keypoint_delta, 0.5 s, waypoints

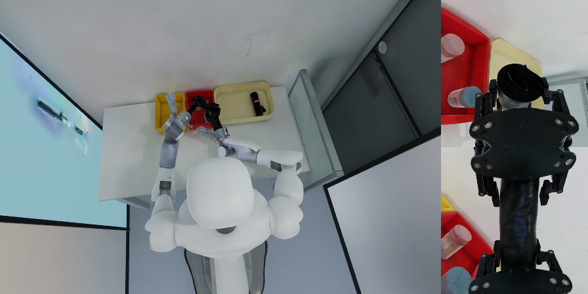R -73 1046 650, -37 -14 92, 59 -80 12, 45. L -130 995 658, 37 40 84, 60 -79 12, 58. Camera 1242, -1 93 38, 100 1 0

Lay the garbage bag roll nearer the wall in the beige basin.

R514499503528467506475538495 L483487490505495502493509498
